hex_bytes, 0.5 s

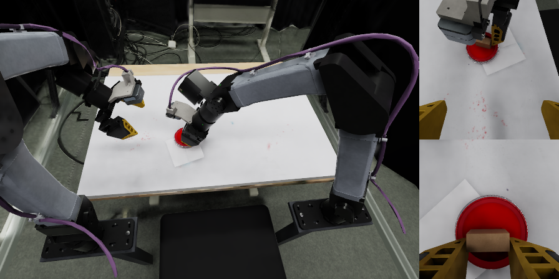R -38 548 382, -42 90 11, 31 2 95, 34. L -177 452 368, 67 75 -1, -1 -1 -100, 92. Camera 583, 4 83 56, 100 -5 0

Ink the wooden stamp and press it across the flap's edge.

8027ED8067F880E7F2BFF8007F6800807801806000
